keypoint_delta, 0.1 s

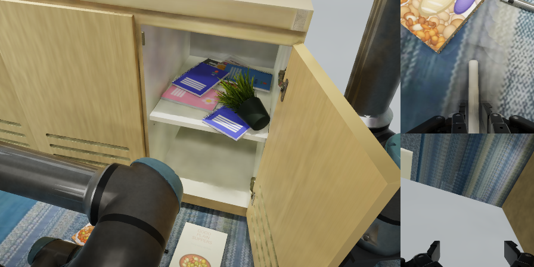R 764 136 783, -3 88 47, -100 1 -9, 88. L -226 984 387, -1 99 17, 100 0 3, 26. Camera 1006, 4 63 78, 100 -6 0

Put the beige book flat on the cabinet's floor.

L525466513494501494503500501
